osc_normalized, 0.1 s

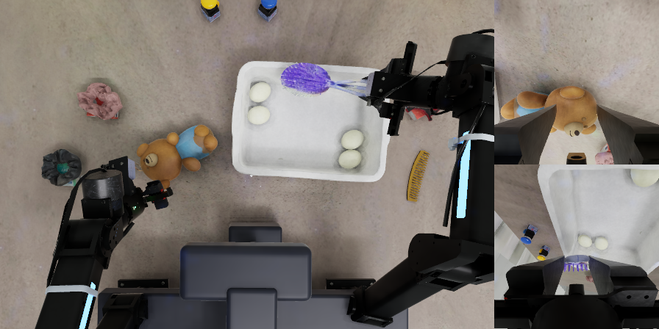R 480 -241 196, 25 58 -77, -97 12 -22, 35. L 258 226 109, 25 -16 -95, -25 94 -23, 52. Camera 304 16 853, 2 -1 -100, 1 -100 2

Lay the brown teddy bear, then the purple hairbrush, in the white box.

[-0.002, 0.009, 0.001, 0.003, 0.008, -0.003, 1.00, 0.003, 0.004, 0.006, 0.000, -0.004, 0.001, -0.23]
